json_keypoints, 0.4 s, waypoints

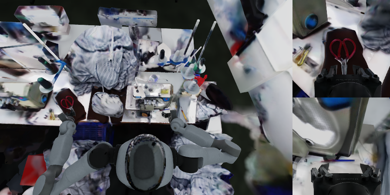R 373 -184 38, 56 11 -82, 20 -98 1, 82. L 313 655 102, 56 42 -72, 60 -80 0, 42. Camera 29 3 1348, 33 1 -94, 5 -100 1
{"right": {"points": [305.7, -196.6, 136.4, 362.3, -133.6, 37.3, 382.9, -233.4, 38.0]}, "left": {"points": [246.0, 605.0, 188.3, 331.6, 630.5, 102.4, 294.6, 680.0, 102.4]}}

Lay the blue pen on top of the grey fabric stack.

{"right": {"points": [324.2, -191.9, 105.8, 381.5, -128.4, 7.2, 402.4, -229.1, 8.1]}, "left": {"points": [246.1, 605.1, 188.1, 331.6, 630.5, 102.2, 294.8, 679.9, 102.2]}}
